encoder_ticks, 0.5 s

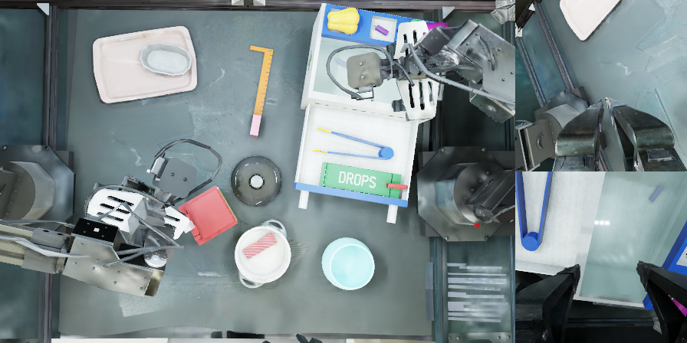R joints -43 -15 27 -1 75 -47, 195 -266 183, 5 2 -100, 99 9 5, 56. L joints -16 4 12 28 104 -76, 20 195 205, 56 33 -76, -33 -75 -57, 0. Camera 1 -1 861, 6 -3 -100, 0 -100 3
1555,1876,2350,2040,2903,1513,56,1866,2090,2185,2362,3233,1182,0

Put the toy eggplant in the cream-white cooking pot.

1371,1940,2258,2053,2953,1384,57,1866,2090,2185,2362,3233,1182,0
